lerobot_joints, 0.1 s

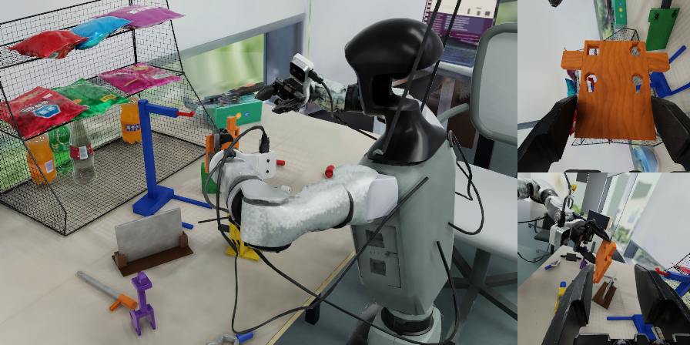R joints -62 -67 46 20 79 -22 73, 310 -87 271, 7 99 7, 93 -9 34, 42. L joints -93 97 -90 -36 0 4 7, 316 71 228, 73 -66 -17, -6 18 -98, 70. Camera -261 819 710, 48 -73 -49, -84 -55 0
{"right_j1.pos": -61.7, "right_j2.pos": -66.8, "right_j3.pos": 46.0, "right_j4.pos": 20.0, "right_j5.pos": 78.5, "right_j6.pos": -21.6, "right_j7.pos": 72.6, "right_grip.pos": 51, "left_j1.pos": -93.1, "left_j2.pos": 96.7, "left_j3.pos": -90.4, "left_j4.pos": -35.7, "left_j5.pos": 0.0, "left_j6.pos": 4.1, "left_j7.pos": 7.3, "left_grip.pos": 85}

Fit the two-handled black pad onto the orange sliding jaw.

{"right_j1.pos": -61.7, "right_j2.pos": -66.8, "right_j3.pos": 46.0, "right_j4.pos": 20.0, "right_j5.pos": 78.5, "right_j6.pos": -21.6, "right_j7.pos": 72.6, "right_grip.pos": 52, "left_j1.pos": -93.7, "left_j2.pos": 90.0, "left_j3.pos": -90.0, "left_j4.pos": -37.1, "left_j5.pos": 10.7, "left_j6.pos": 13.2, "left_j7.pos": 10.7, "left_grip.pos": 36}
